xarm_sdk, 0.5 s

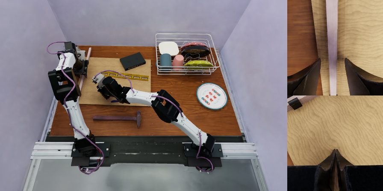R 349 290 31, 45 76 -47, 86 -51 0, 0. L 472 425 35, 35 -1 -94, -2 -100 0, 43. Camera -184 51 936, 49 -3 -87, 0 -100 3
right.set_servo_cartesian([349.1, 289.6, 30.8, 179.7, -61.8, 59.6])
right.set_gripper_position(0)
left.set_servo_cartesian([471.7, 424.8, 34.6, 180.0, -20.2, -1.2])
left.set_gripper_position(429)

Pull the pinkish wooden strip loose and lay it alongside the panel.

right.set_servo_cartesian([345.8, 283.8, 20.0, 179.5, -59.5, 59.8])
left.set_servo_cartesian([471.7, 424.4, 44.9, 179.8, -20.3, -1.2])
left.set_gripper_position(0)
